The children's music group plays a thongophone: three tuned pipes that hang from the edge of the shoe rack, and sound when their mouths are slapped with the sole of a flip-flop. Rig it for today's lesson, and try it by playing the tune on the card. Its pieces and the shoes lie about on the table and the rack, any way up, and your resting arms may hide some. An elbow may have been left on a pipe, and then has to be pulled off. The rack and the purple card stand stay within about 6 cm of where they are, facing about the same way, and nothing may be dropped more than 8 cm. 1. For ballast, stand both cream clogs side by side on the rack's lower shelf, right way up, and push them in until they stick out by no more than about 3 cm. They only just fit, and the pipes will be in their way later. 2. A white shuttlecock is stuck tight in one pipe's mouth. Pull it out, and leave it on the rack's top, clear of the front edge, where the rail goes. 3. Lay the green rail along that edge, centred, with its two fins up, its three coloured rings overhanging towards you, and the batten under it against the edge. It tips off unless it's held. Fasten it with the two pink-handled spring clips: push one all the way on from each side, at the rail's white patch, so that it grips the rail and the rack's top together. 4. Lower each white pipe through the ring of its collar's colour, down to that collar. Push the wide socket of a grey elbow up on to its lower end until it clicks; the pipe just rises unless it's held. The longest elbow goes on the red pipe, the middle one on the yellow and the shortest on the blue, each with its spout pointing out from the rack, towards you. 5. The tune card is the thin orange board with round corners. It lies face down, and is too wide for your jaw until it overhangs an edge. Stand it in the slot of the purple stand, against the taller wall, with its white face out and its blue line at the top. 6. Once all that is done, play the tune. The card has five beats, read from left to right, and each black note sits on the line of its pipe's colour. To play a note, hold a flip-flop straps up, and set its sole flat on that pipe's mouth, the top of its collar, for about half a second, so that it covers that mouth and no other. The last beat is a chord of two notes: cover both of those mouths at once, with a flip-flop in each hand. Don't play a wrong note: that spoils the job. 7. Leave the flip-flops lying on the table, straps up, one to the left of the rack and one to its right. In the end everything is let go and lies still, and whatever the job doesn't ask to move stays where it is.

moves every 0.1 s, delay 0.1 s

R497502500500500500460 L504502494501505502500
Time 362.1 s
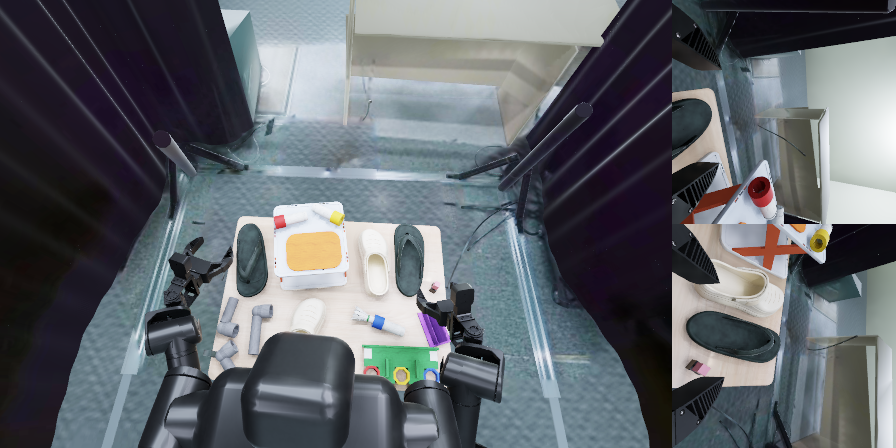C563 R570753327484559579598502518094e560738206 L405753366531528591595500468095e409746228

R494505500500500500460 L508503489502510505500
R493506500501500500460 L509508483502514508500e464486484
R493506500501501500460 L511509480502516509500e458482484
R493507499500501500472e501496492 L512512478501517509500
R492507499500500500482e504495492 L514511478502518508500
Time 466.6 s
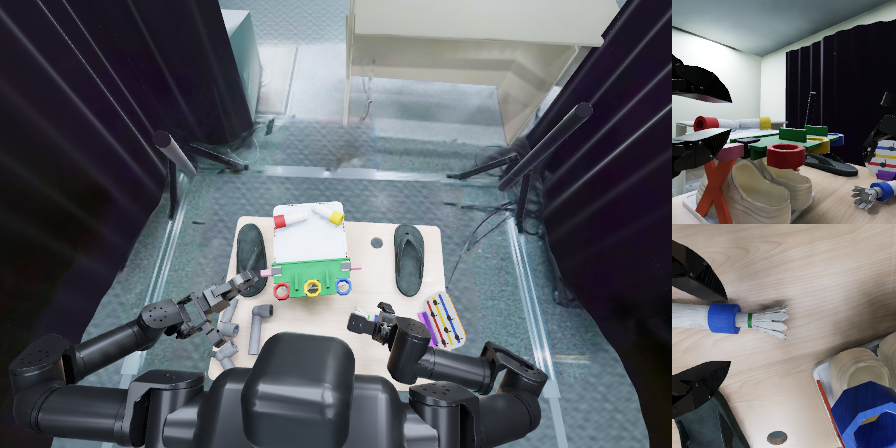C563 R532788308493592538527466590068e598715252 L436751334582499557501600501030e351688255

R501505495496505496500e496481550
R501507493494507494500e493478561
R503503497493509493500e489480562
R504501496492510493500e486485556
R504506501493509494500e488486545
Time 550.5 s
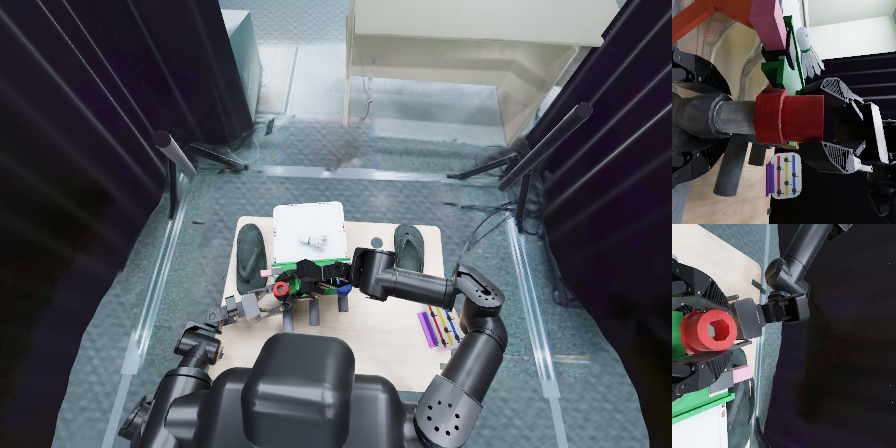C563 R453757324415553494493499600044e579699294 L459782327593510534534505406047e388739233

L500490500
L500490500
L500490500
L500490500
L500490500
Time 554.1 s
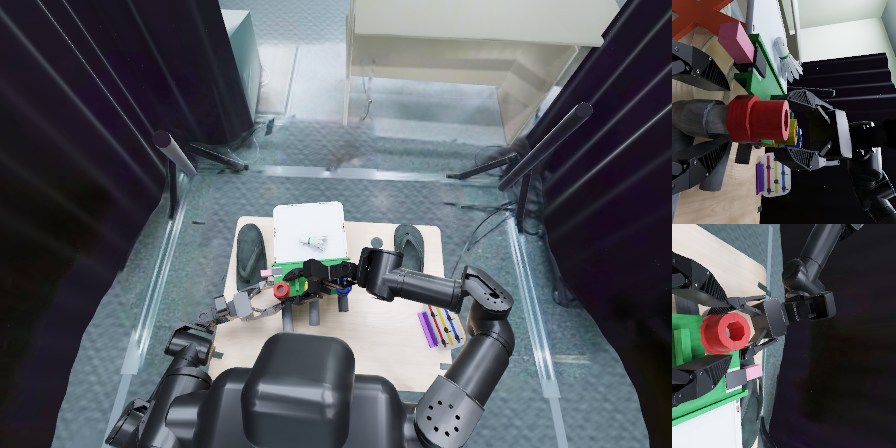C563 R459756324416554494494500600054e584697291 L454773325594507534534507406057e383736230

R519473501 L478510494501503506500
R520476504504497499500 L482511497503504507500
R525476505506494497500 L484512499505505510500
R524476508507494497500e513487490 L484511502506505511500
R525481511509492495482e509489493 L483511503507507511480
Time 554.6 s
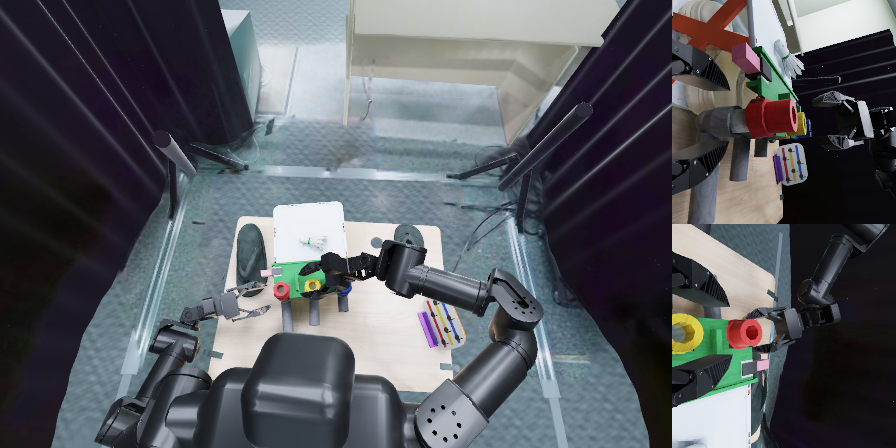C563 R472746326419558493489496599054e592689286 L445773324595515528525520405057e379733233

R527485514511489493482 L481512503508508513480
R517488512508493496486 L485510503505505509484
R517488512508493496494 L486509503505505509493
R525489512510488493500 L484511504507507512500
R518488513508492496500 L487510504505505509500
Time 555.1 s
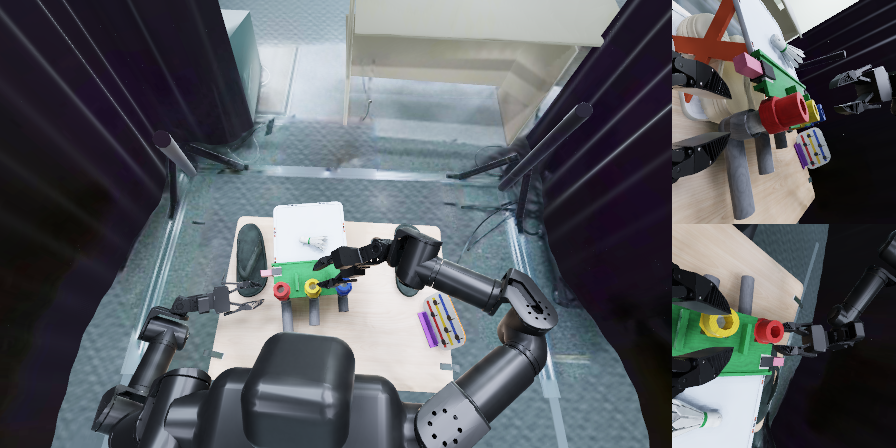C563 R485743331428568490472485595037e595684284 L438774326594527520509538408038e376732240

R518489512508493496500 L488509505505504509500
R525490511511489493500 L486511506507507513500
R518489511508493495500 L489509505505505509500
R518492510508492495500 L490508508505504509500
R526494512511488493500 L490512508507507512500
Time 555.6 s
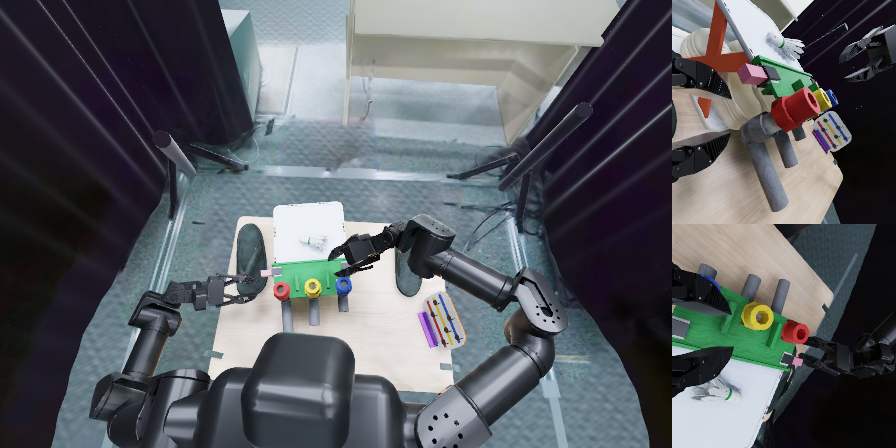C563 R496740337437577491457475587036e596680283 L433775330591538515493551414038e374730247

R519493511508492495500e501500498 L491508507505505509500
R519498510507493495500e501503498 L492508509505504509500
R524503511509490493500 L492510510507506512500
R519501510507492495500 L493506510505504509500
R519504509507492496500 L493507510505504508500
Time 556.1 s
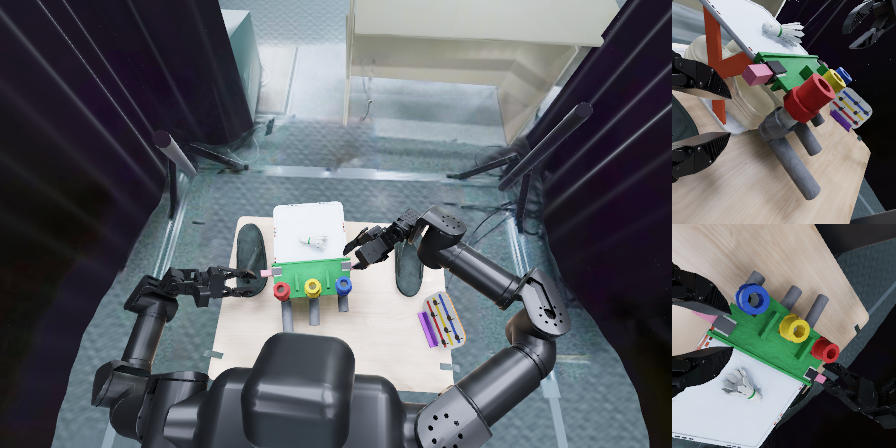C563 R509741343449586494441470575036e597679283 L431775335586550512475560424038e373729254

R525510510509490494500 L493510510506506511500
R523510509507492494500 L494507511505505509500
R522512509507492495500 L494507510505504508500
R523516509508491494500 L493509510506505510500
R524518509508491494500 L494507511506505510500
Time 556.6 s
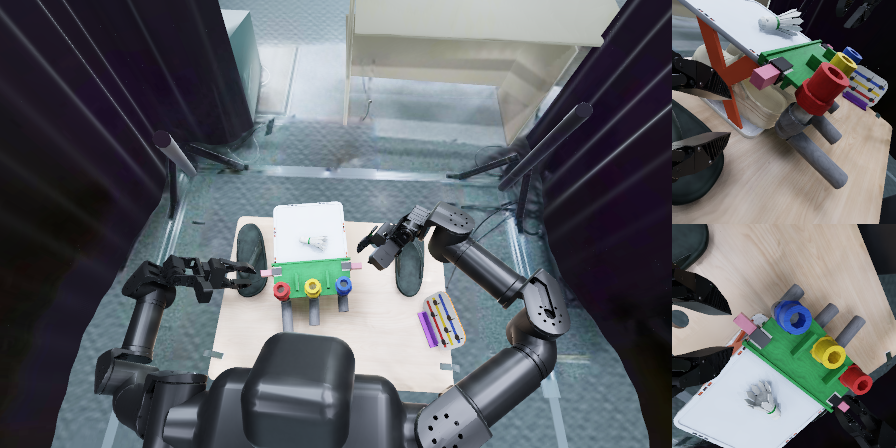C563 R521747349459591500428467561036e597680282 L429776340579561510458565436038e374727261

R522519508507491494500 L495507512506504509500
R522521508507492495500 L494508511506504509500
R522523508507492495500e498510500 L494508510506505509500
R515515505504494496500e499509500 L495507507503503506500
R514514505504494497500 L496508507503502506500
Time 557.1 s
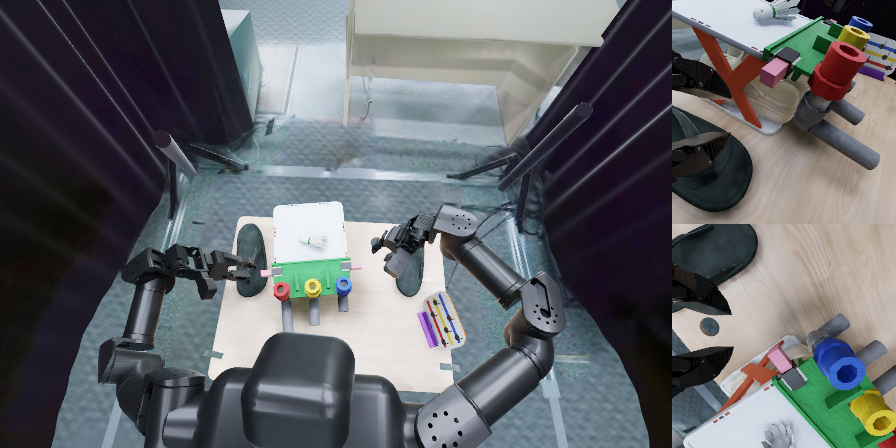C563 R534759353469595507417469547036e597682282 L427776346570570512443566451038e375726268

R518517508507492496500 L494510508504503508500
R523523508507491494500 L495508510506504508500
R514515504504494496500 L495507507503503506500
R514514504504494496500 L495508507503502506500
R519519507506492495500 L494510508505503508500
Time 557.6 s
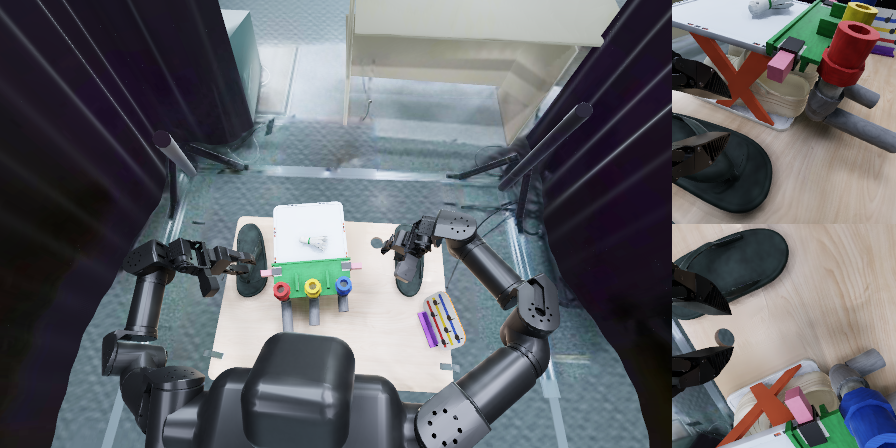C563 R543768358476596515410472535036e596685283 L426777350564576514433563462038e376725272

R523524507506491494500 L495508509506504509500
R514515504504494497500 L496506507504503506500
R514514504504494497500 L496507508504503506500
R517517506506493495500 L494509508504503507500
R517519504504494495500 L495508508504503507500
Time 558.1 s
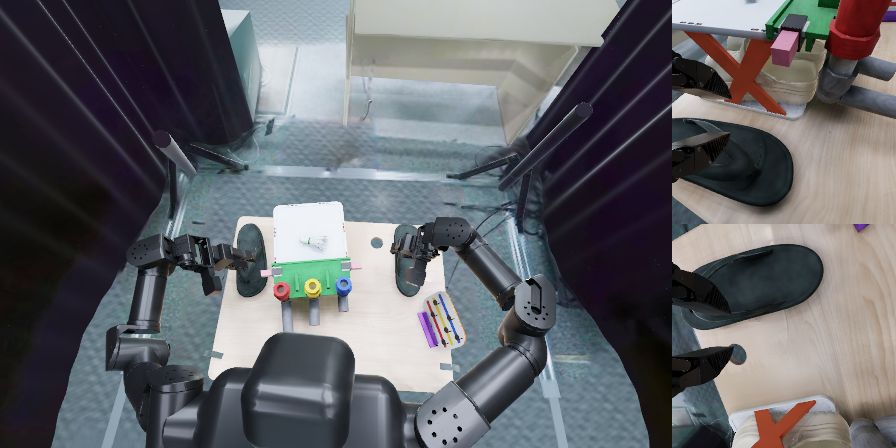C563 R553778363482596523405477521036e595686283 L425778354556581517423558475038e378724275

R512515503503495497500 L495507506504502506500e495494502
R508509502502496498500 L497506504502501504500e492493499
R502504499 L493510506504503507500
R498500499 L493512509507504509500
R497498499 L495509509507504509500
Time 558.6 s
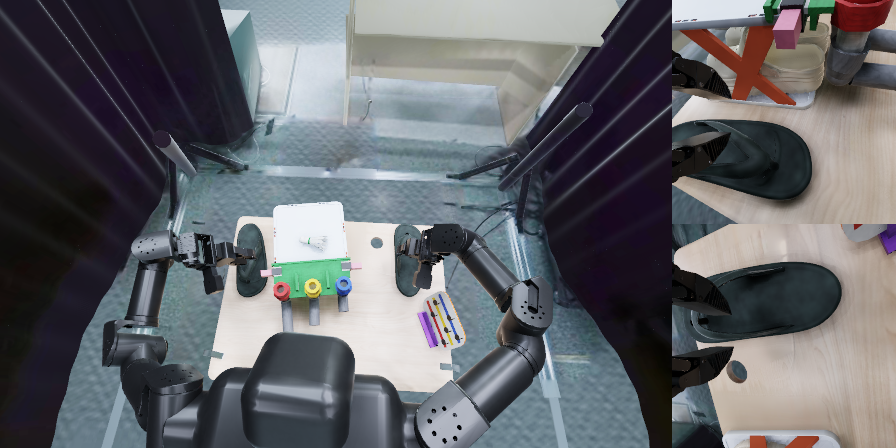C563 R559784364485595527403481514036e595688283 L424780358549585521416552486038e377721277

R497498498 L496506505503502505500
R497498498 L496507504502501504500e493492501
R497499498 L494509505503501505500e491491500
R498499499 L493510505504502507500
R498498499 L494509506504502506500
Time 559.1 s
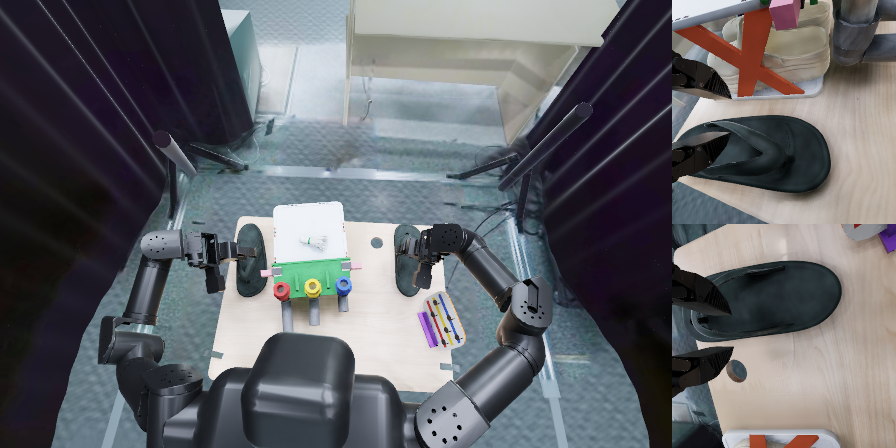C563 R559784364485595527403481514036e595688283 L423781361543586526411546495038e375720278

R498498498 L494508507504502506500
R497498498 L495507505502501505500
R497498498 L496506502e496495500
R498498499 L496506500e495496499
R498499499 L494506500
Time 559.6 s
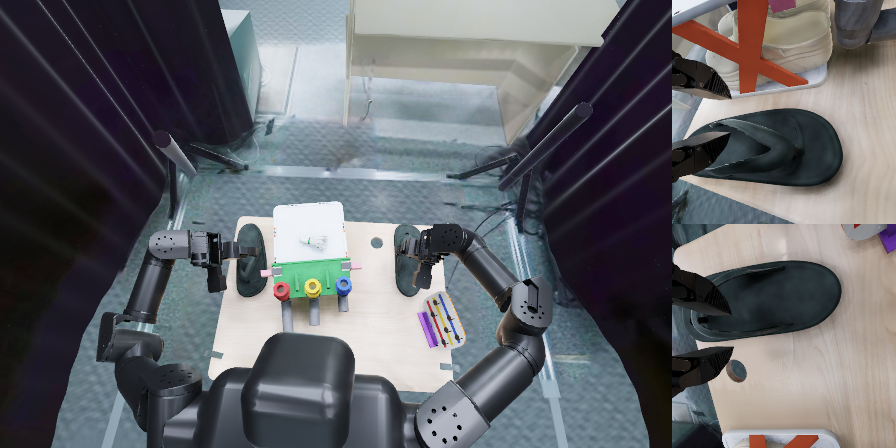C563 R559784364485595527403481514036e595688283 L423782363539587528409541501038e375719279

R498498499 L496505500
R498498498 L496505501
R498498498 L495506501
R498498499 L495506501
R497498499 L495506501
R498498499 L494506501
R498498499 L494506501
R497498498 L495506501
R497498498 L495506501
R497498498 L494506501
R498498499 L494506501
R498498499 L495507500
R498498499 L495507500
R498498499 L494506500
R498498499 L495506501
R498499499 L495506501
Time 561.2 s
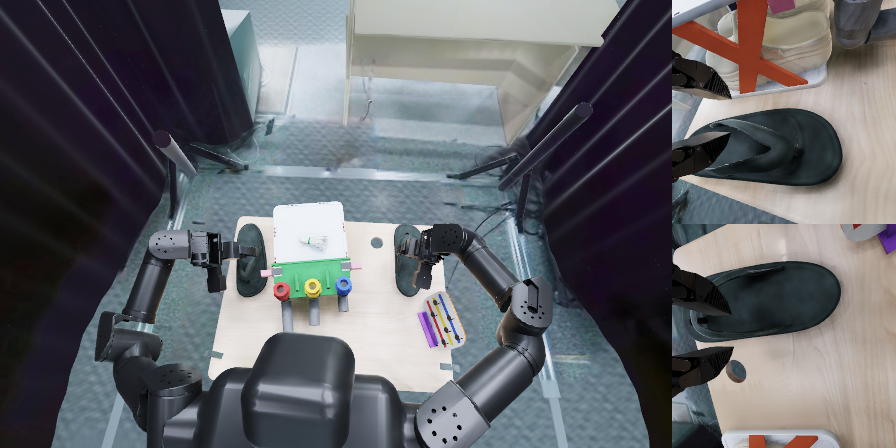C563 R559784364485595527403481514036e595688283 L423782363539588528409540501038e374718279

R498499500 L495506500
L494507500
L495506501
L495506501
L495507500
L494507500
L494506501
L495506501
L495506501
L494507500
L494507500
L495507500
L494507500
L494507500
L494507500
L494507501
L494506501
L496504500
L497504500
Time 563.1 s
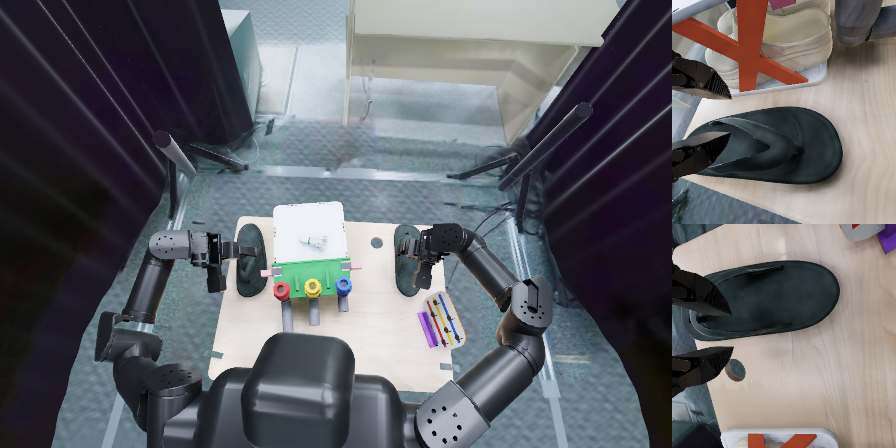C563 R558784364485595526403481514036e595688283 L423782363539588529408540501038e374718279

L497504500
L497504500
L497504500
L497503501
L497503501
L497503500
L498503500
L498503500
L498503500
L498503500
L498503500
L498502500
L498501500
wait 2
R498510503 L502509502
R496520506 L505517504
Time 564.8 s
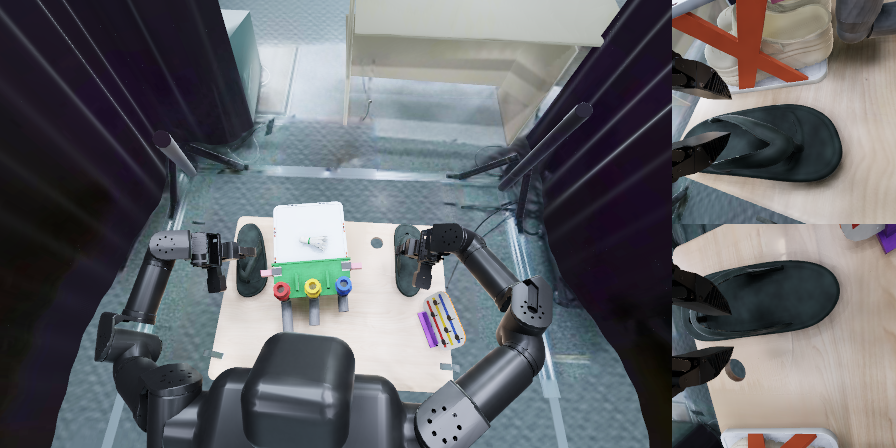C563 R558784364485595527403480514036e594688284 L422784363538588529408539500038e375719279

R497524504 L509520505
R500521502 L508518505
R500518503 L507515505
R500518503 L506512504
R501512501 L507511504
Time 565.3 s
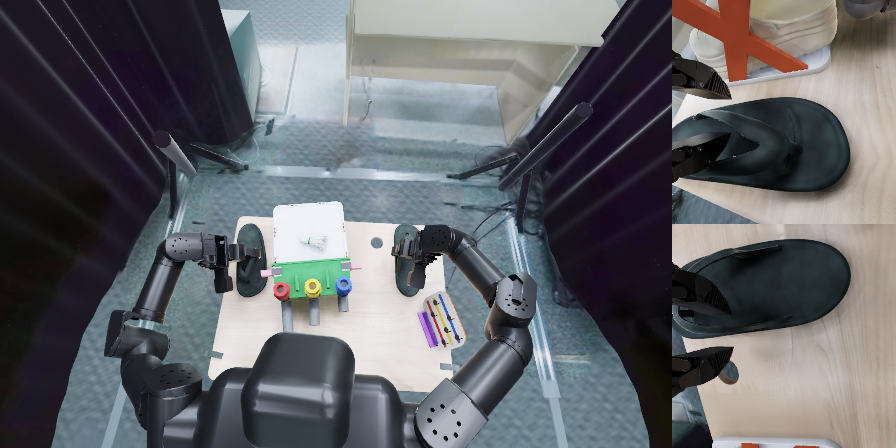C563 R556792367484595527403480513036e590691287 L424792365538588528408539500038e378721280

R502506500 L506511504
R502502500 L505507502
R502502499 L502502501
R502502499500500500464 L501500501500500500462
R502502499500500500464 L501500501500500500462
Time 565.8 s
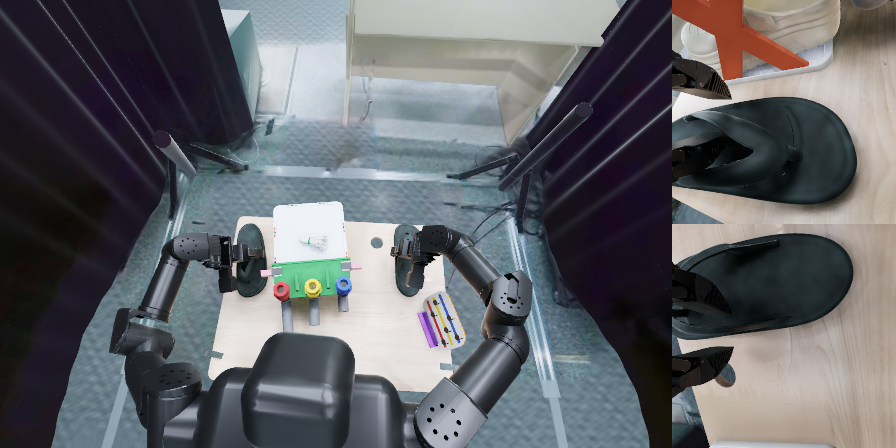C563 R556794367484595526403480513031e589693288 L426796366538588528408539500034e380722282

R502502499499500500474 L501500500500500500470
R502502499499500500494 L502500500500500500489
R503502499500500500494 L500500500500500500492
R503502499500500500494 L500500500500500500493
R502502499 L501500500500500500493
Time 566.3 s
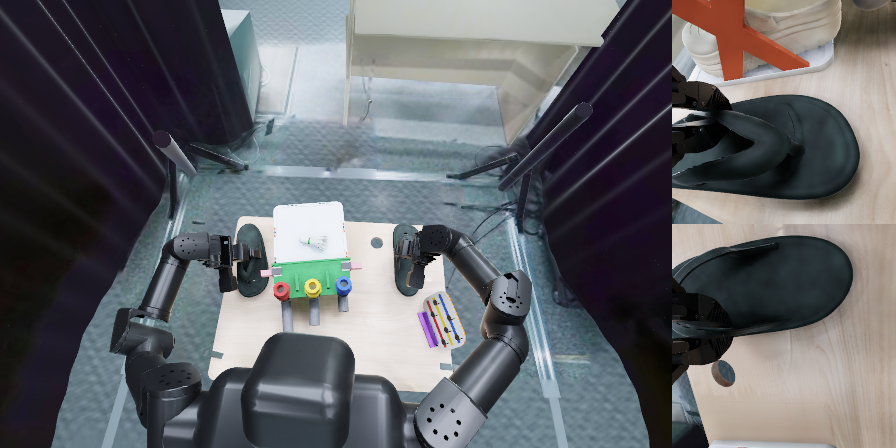C563 R556794367484595526403480513007e589692288 L426796367538588528408539500008e380721282

R502491499 L501490500
R502481499 L500479500
R502472501 L501470501
R501469503 L501468503
R501481502 L502479503
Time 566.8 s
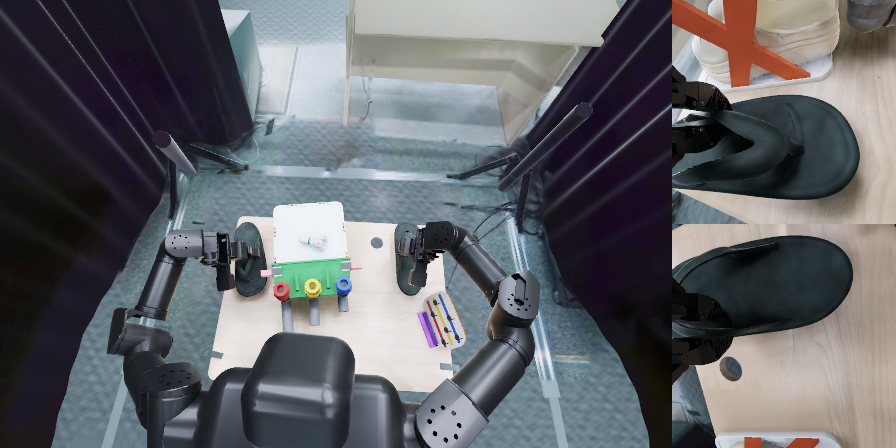C563 R556787367484595525403480513006e591690287 L426789366537589528408539499007e379720282

R501493502 L501491502e495494501
L501498500e496495500
L501498501
L502497501
L502497502
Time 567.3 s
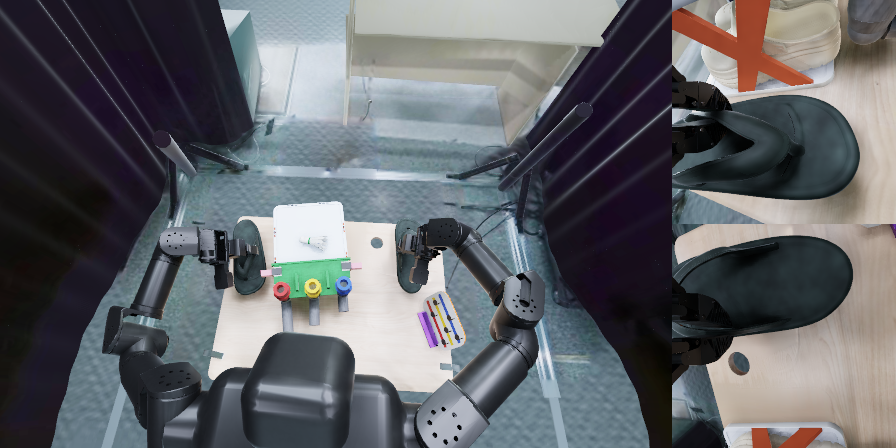C563 R556783367484595526403480513006e592687286 L426785366537588528408539499007e377718282

L502497501
L502498501
L502498501
L502498501
L501498501
L502498501
L502498501
R492490491 L496483497
R484480482501499499495 L491467494
R474469475502497500495 L486451492
R469463472503496501495 L487445488501501500493
R468460471503496501495 L493443484502502500493
R468460470503496500495 L500444481e476474489
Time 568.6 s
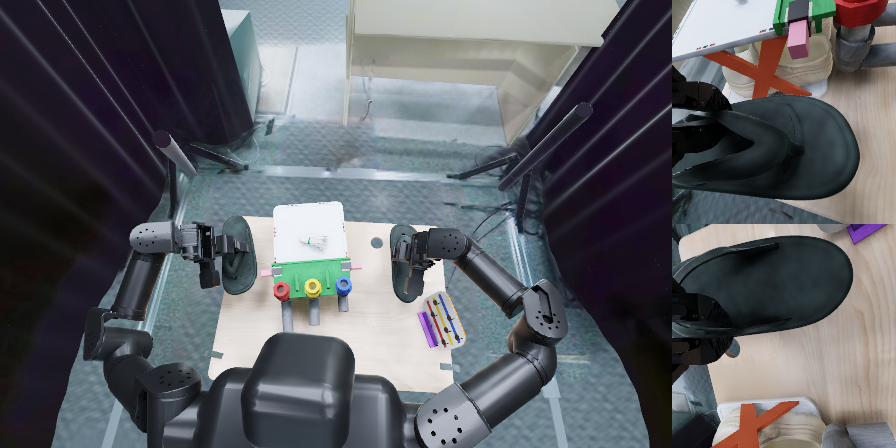C563 R547772355485595527402481511006e600684278 L421766361538588528408539499007e370712279

R467460470503495500495 L513447476502502501493e478476488
R466461470503495500495 L520452473501502501493
R465462471503496500495 L532458469501503500493
R465462472503496500495 L535463469
R469468476503496500495e502500497 L535472472501503500493
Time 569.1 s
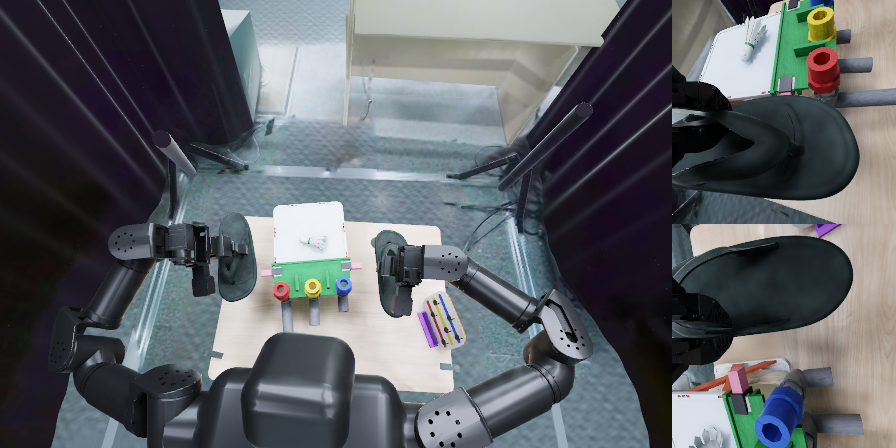C563 R532754339484594529402482504006e604680271 L430741348537588528408539501007e361703274

R474473481503496501495e500502499 L530479478501503500493
R477478482502497501495 L528482480
R484484489 L522486486
R483484489501498500495 L524489486
R479480486502497500495 L529490484501501500493
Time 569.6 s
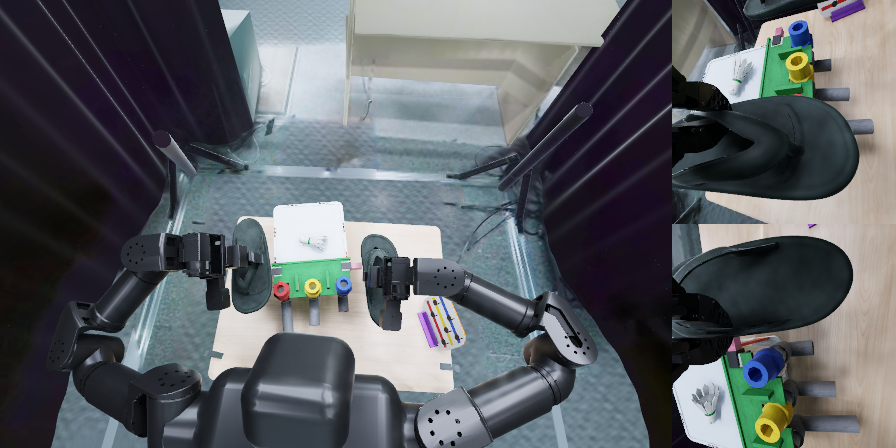C563 R521743330482594531402482499006e605679271 L443732339537588528408538503007e362702275

R475476483503496500495 L535489480501503500493
R483483489502498500495 L524492486
R492492496 L525496488
R498497500 L530499486e511505512
R499498501 L537500482e514505516
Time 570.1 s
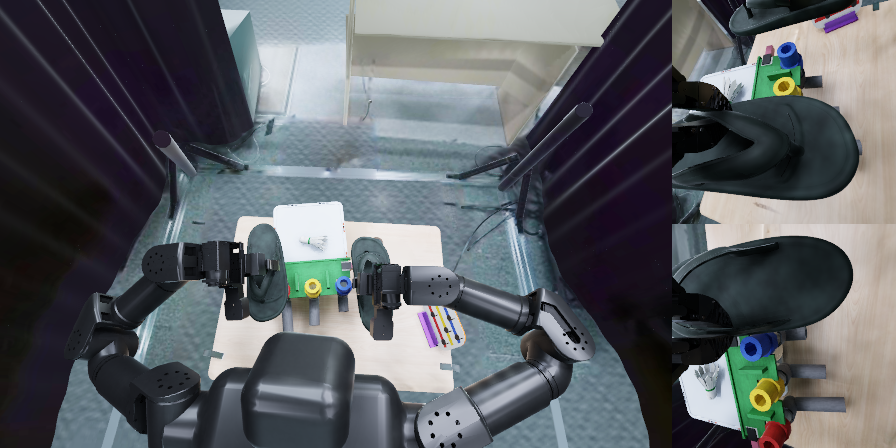C563 R514736324482593532402482496006e603678273 L456729332537589528407537504007e367707280

R499498501 L525499488
R499498501 L526502489501502500493
R499498501 L530506490
R499498501 L535508485e518506515
L525506489e509497512
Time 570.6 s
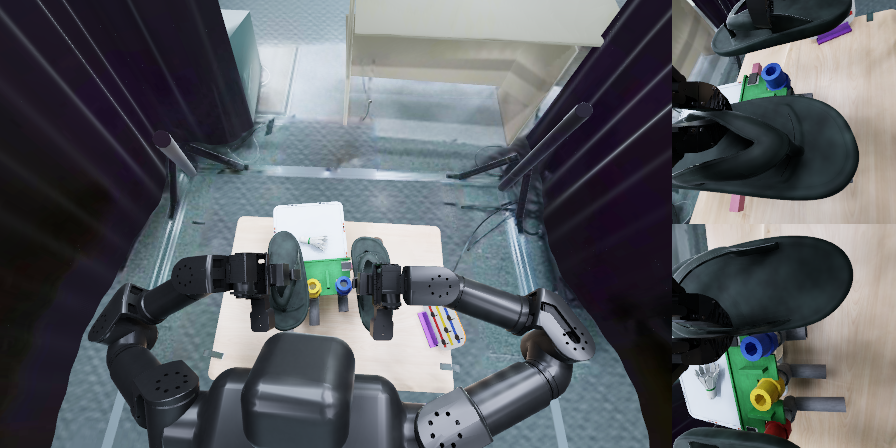C563 R514736325482593532402482496006e603678273 L471732327537589528407537505007e375711286

L520504492
L520505493
L519505492500502500493
L515504494e506496508
L512503497e502492508
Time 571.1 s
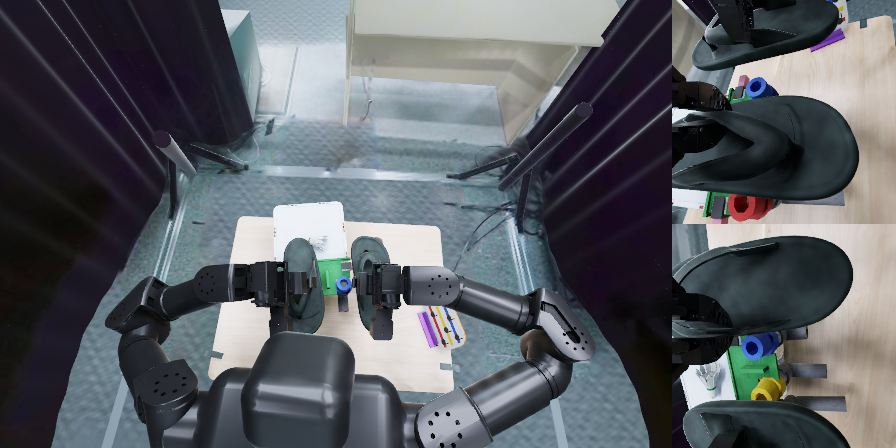C563 R514736325481593532402482496006e603678274 L481735323537589528407537506007e381713291

L508502498
L507501498
L507501497
L507501498e500493505
L507501498e499491506
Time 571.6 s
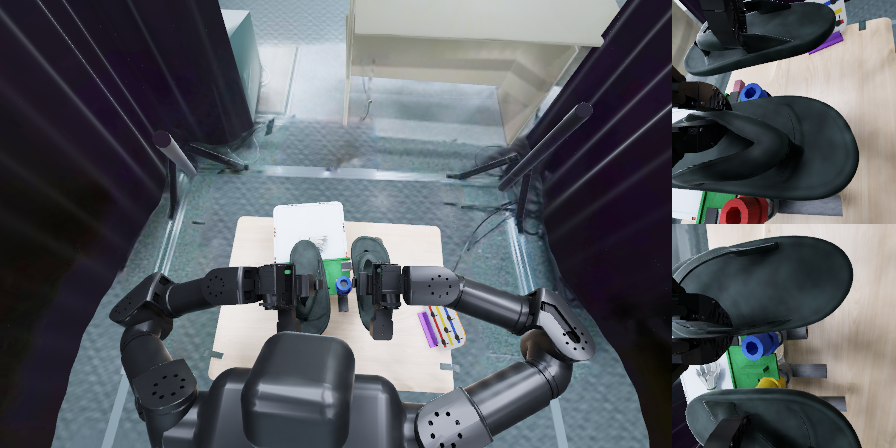C563 R514736325481593532402482496006e603678274 L485736322537589528407537506007e382712294

L505500498
L504500498
L503499498
L501498499
L501498500
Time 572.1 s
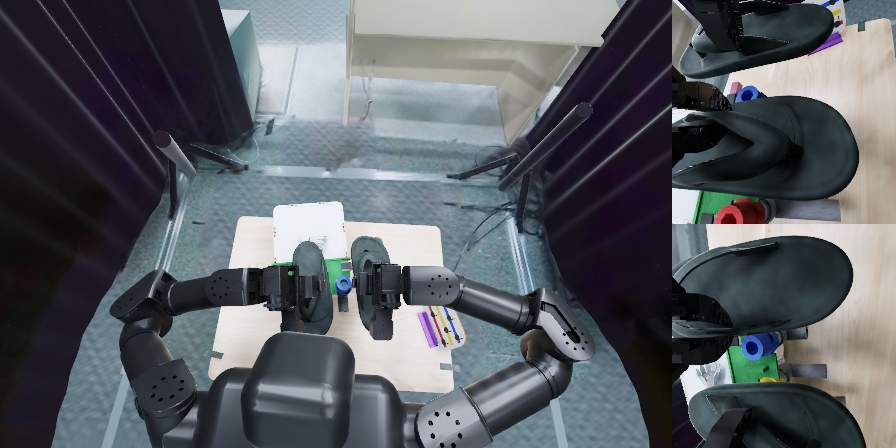C563 R514736325481593532402482496006e603678274 L486737322537589528407537506007e382710295

L501498500
L501498499
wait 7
L500505501501500497493
L500511501501500494493
L498519500500500496493
L498522499
L498518499
L498512499
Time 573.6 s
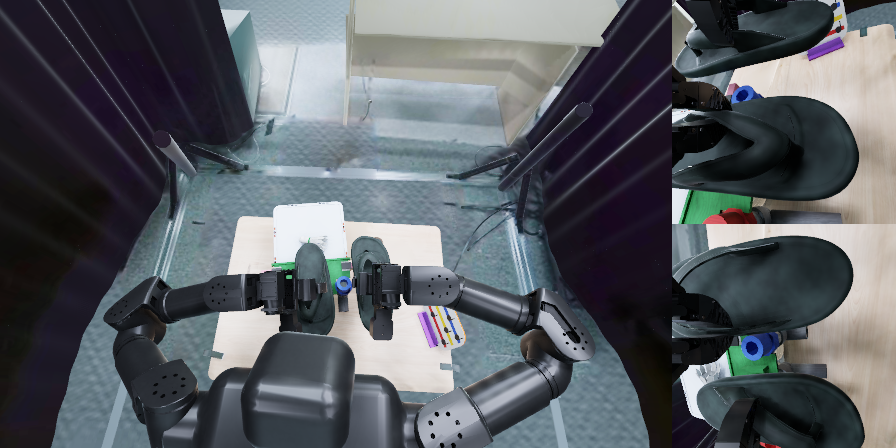C563 R514736325481593532402482496006e603678274 L487743322543586529410543507007e379712290

L499508500
L499508500
L498508500
L498508500
L498507500
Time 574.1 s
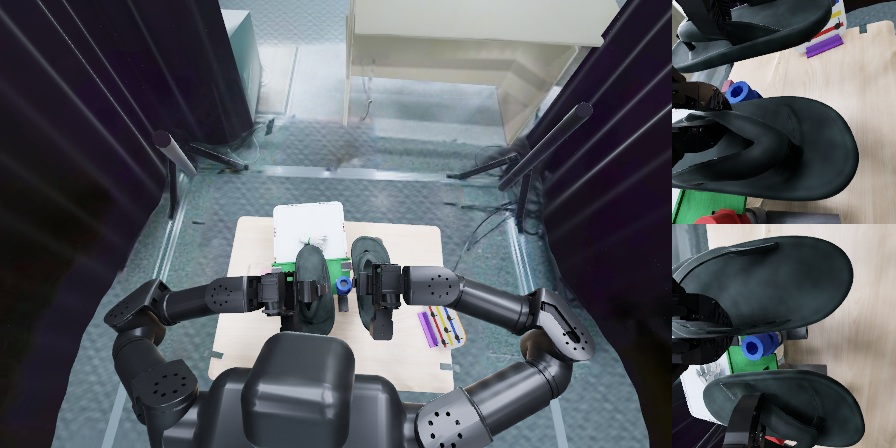C563 R514736325481593532402482496006e603678274 L487745322543585529410543508007e379713289

L498506500
L498505500
L498505500
L498505500
L498505500
L498497500
L497489500
L498480501
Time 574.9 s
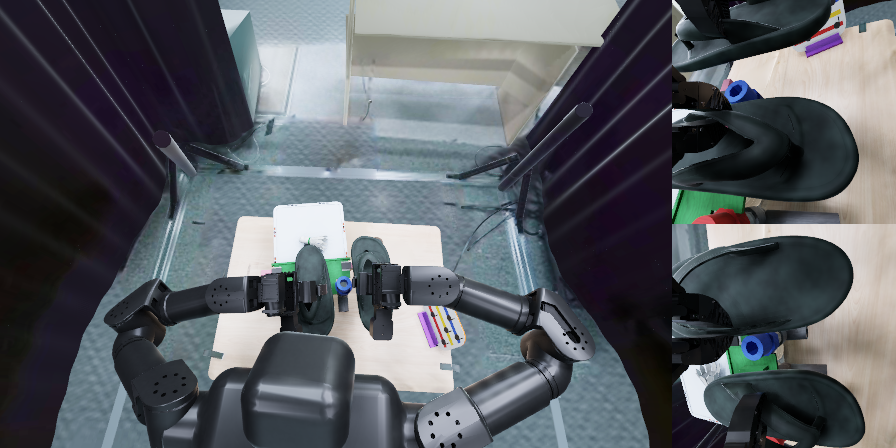C563 R514736325481593532402482496006e603678274 L487745321542586529410542507007e379712290

L501475501
L502482501
L502493501
L501498500
hold
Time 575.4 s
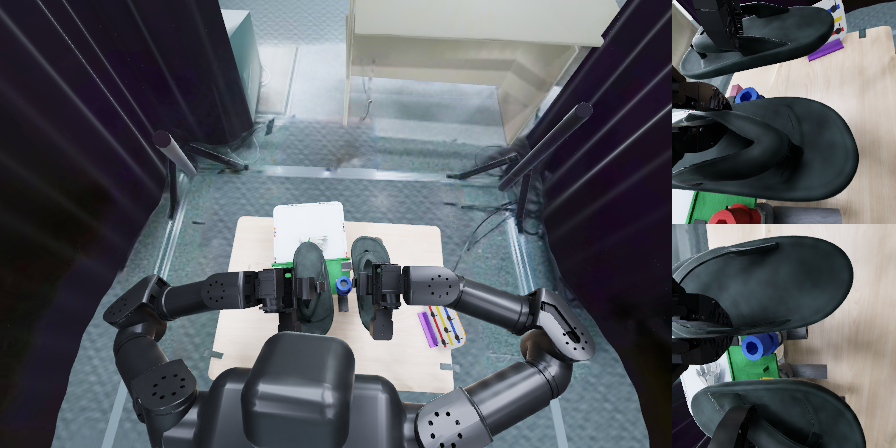C563 R514736325481593532402482496006e603678274 L486739322542586529409542507007e378710291

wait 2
L487498499
L474499498
L465500498500500500493
L464500497
L465500498
L465501498499500500493
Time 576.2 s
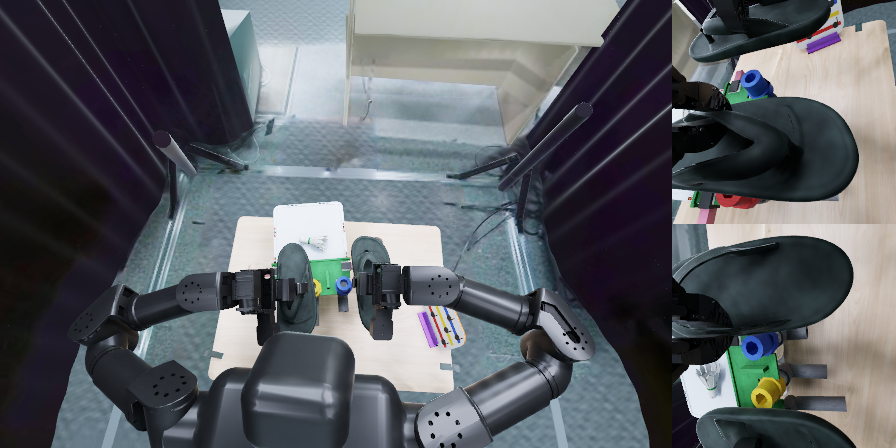C563 R514736325481593532402482496006e603678274 L473738321543586528410543507007e366703282

L464502497
L475502500
L489511499
L496520498
L496518498
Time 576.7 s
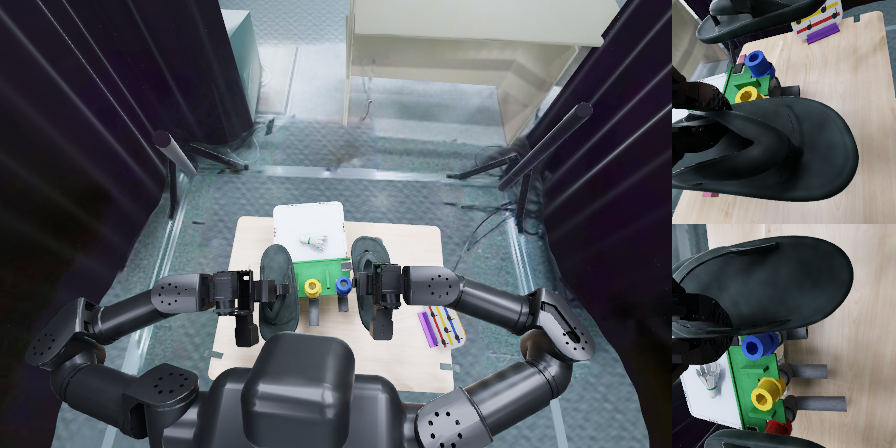C563 R514736325481593532402482496006e603678274 L462741320544585528410544507007e357694272

L497511498
L499507500
L498507500
L499507500
L499508499
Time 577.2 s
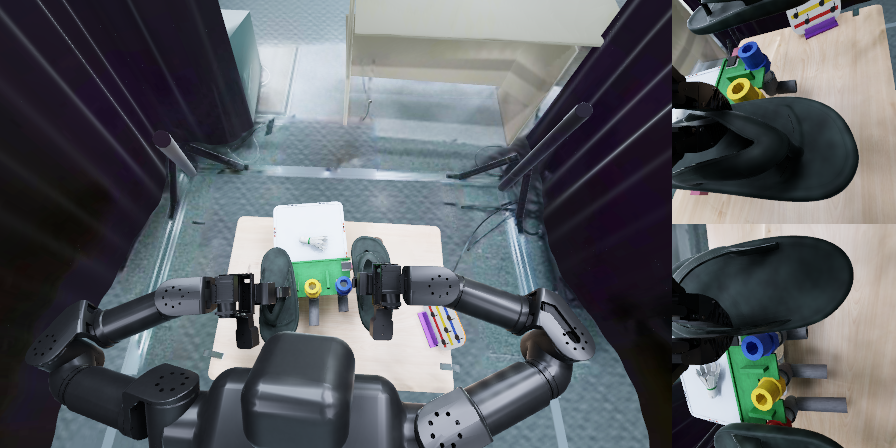C563 R514736325481593532402482496006e603678274 L461745320544586528410543507007e357694271

L498507500
L498505500
L498505500
L498505500
L497505499
L497505499
L498497499
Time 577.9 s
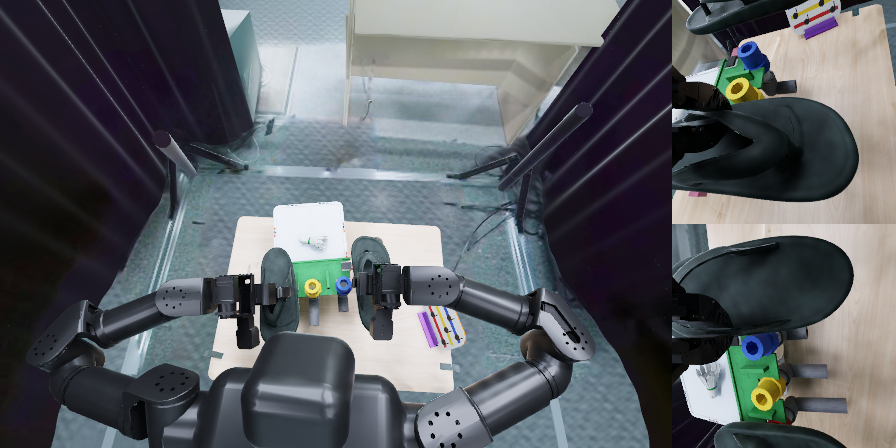C563 R514736325481593532402482496006e603678274 L461745320544585528410544508007e357694271

L498489499
L498481500
L500476501
L500485502e500501500
L500494501e500503498
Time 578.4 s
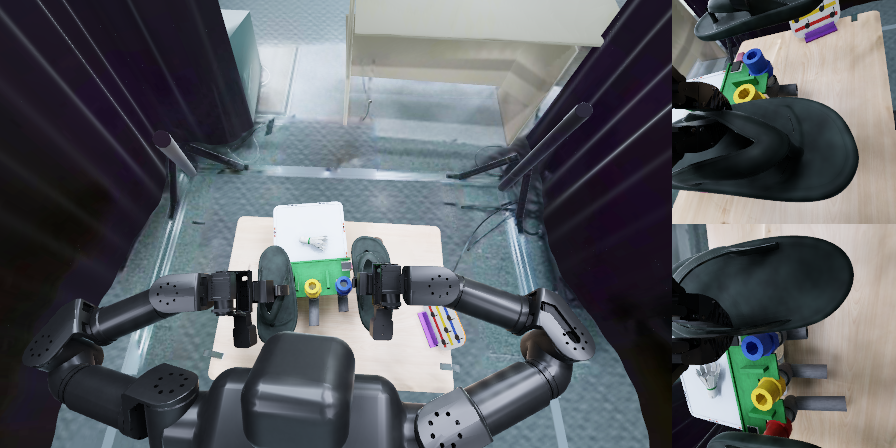C563 R514736325481593532402482496006e603678274 L461739319543586527410543506007e357693272

hold
hold
hold
hold
R485500497499495502495 L489501499500500498493
R470501494499490503495 L479501497501500497493
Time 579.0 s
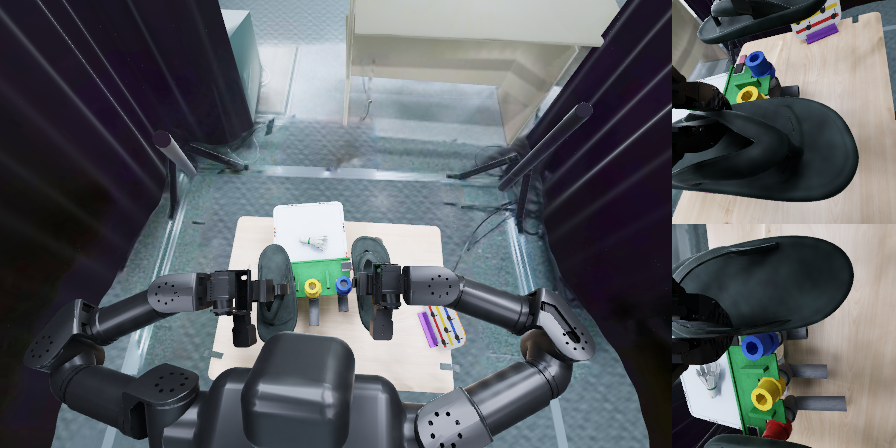C563 R513736324481593532402481494006e603679275 L460738319544585527411544507007e356693271

R464502493499489504495 L482502499
R465504494498489503495 L494502499
R475504495498492502495
R486513497499496502495
R494523498499498501495
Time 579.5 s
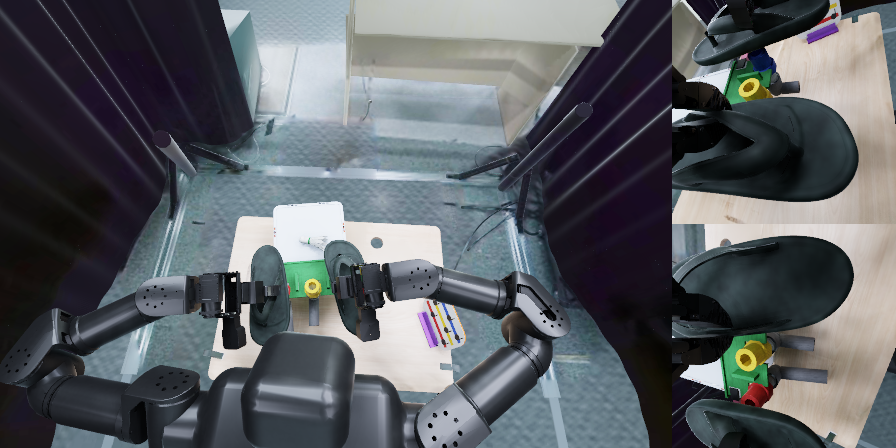C563 R497736322471592527405476479006e596681284 L455738319545585528411545507007e353686265

R497521497e497515500
R499512498e498511500
R500506500
R501506500
R500507499
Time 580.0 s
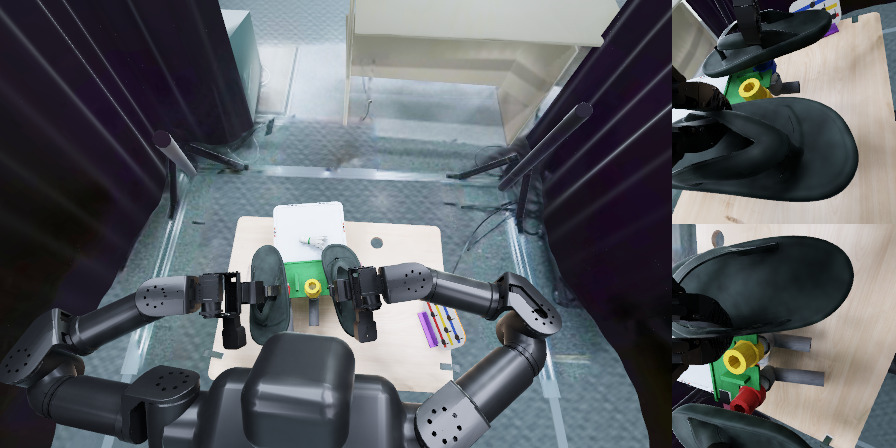C563 R496743321470592525406475478006e595685284 L455738319545585528411545507007e353686265

R501508499
R501506499
R502505499
R502504499
R502504499
R501504499
R501504499
R502497499
R502492499
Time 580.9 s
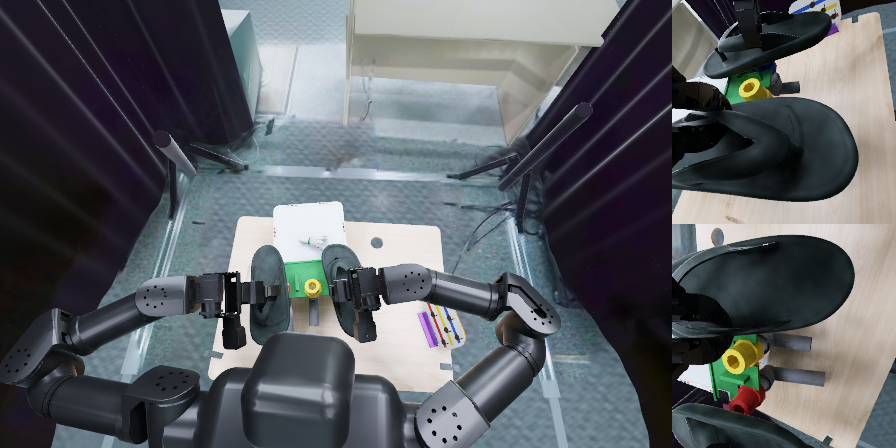C563 R496744321469592525406475477006e595685284 L455738319545585528411545507007e353686265

R501490499
R501490501
R501492500
R501493501
R501493500
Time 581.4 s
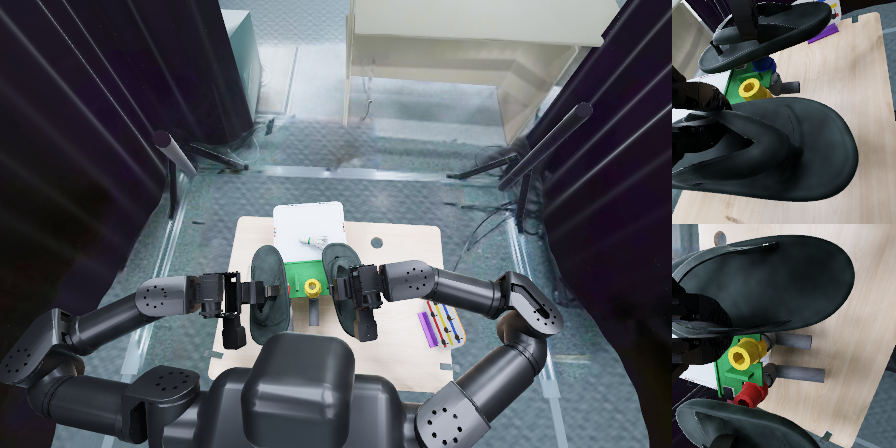C563 R496739321470592525406475478006e595684284 L455738319545585528411545507007e353686265

R501493500
R501493500
R501495500
R501497500
hold
